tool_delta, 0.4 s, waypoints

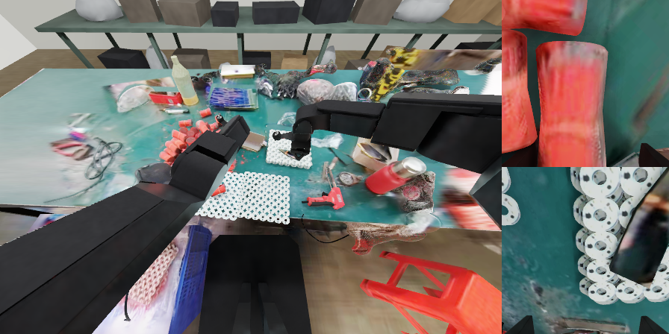R 203 479 353, 17 98 -4, 23 0 97, 57. L -102 568 500, -20 90 40, 73 -13 67, 58. Base. Camera 598, 0 86 50, 100 0 0

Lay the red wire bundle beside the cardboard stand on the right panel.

R500500500500500500501 L499496504501499500464 B500500500
